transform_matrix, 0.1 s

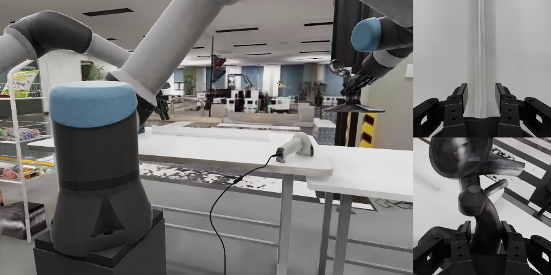R 670 -720 228, 73 35 -58, 55 -81 20, 37. L 830 76 93, 0 -42 -91, -100 1 0, 35. Camera -298 -522 225, 93 31 -19, 31 -95 0
right matrix: 0.402 0.552 0.731 0.670 0.470 -0.809 0.353 -0.720 0.786 0.201 -0.585 0.228; gripper: 0.037
left matrix: -0.006 -1.000 0.001 0.830 -0.907 0.006 -0.421 0.076 0.421 -0.003 -0.907 0.093; gripper: 0.035

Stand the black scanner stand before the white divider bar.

right matrix: 0.386 0.558 0.734 0.697 0.470 -0.804 0.364 -0.693 0.794 0.204 -0.573 0.275; gripper: 0.000
left matrix: -0.007 -1.000 0.001 0.830 -0.907 0.006 -0.421 0.076 0.421 -0.004 -0.907 0.093; gripper: 0.036
